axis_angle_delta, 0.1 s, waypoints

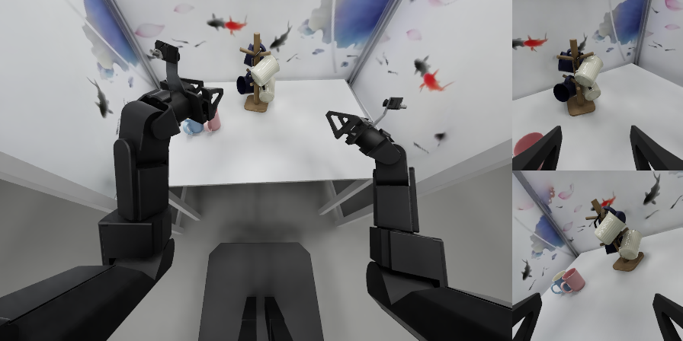R 582 -219 239, 82 58 0, 50 -70 -51, 99. L 582 135 325, 86 -49 -16, -50 -87 -1, 59. Base. Camera 217 23 553, 50 0 -87, -1 -100 0

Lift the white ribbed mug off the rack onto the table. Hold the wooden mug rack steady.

right position: 0.0 0.0 -0.1; rotation: 0.74 0.61 0.28 0.6
left position: 0.1 0.0 0.1; rotation: -0.79 0.31 0.53 0.7; gripper: 6.0
base: 1.5 0.3 0.0
